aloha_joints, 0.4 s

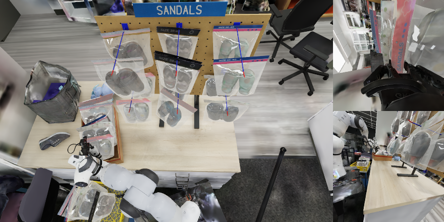R joints 31 30 10 -97 -105 134 31, 698 419 204, 94 -9 -32, -32 4 -95, 44. Camera 10 -1 1447, 48 -12 -87, -35 -94 -6
[0.536, 0.528, 0.180, -1.696, -1.827, 2.339, 0.549, 0.51]

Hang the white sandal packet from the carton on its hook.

[0.537, 0.525, 0.174, -1.695, -1.815, 2.349, 0.546, 0.05]
